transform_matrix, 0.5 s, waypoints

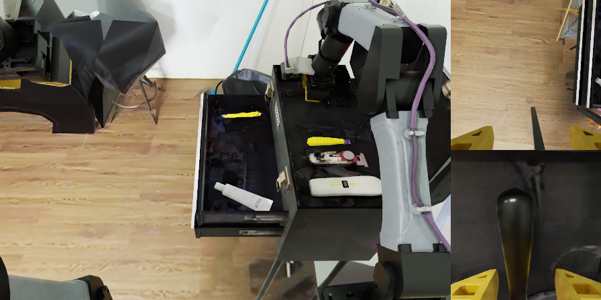R 533 -242 24, 16 15 -98, 99 -9 14, 38. L 276 271 305, 44 -1 -90, -1 -100 0, 52. Camera -79 45 563, 62 -6 -78, -10 -100 0
right matrix: 0.062 0.986 0.156 0.533 0.984 -0.086 0.153 -0.242 0.165 0.144 -0.976 0.024; gripper: 0.038
left matrix: 0.897 -0.013 0.443 0.276 -0.011 -1.000 -0.007 0.271 0.443 0.001 -0.897 0.305; gripper: 0.052

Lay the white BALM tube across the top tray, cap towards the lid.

right matrix: 0.060 0.972 0.229 0.522 0.982 -0.098 0.160 -0.213 0.178 0.215 -0.960 0.104; gripper: 0.040
left matrix: 0.896 -0.013 0.443 0.276 -0.012 -1.000 -0.006 0.271 0.443 0.000 -0.896 0.305
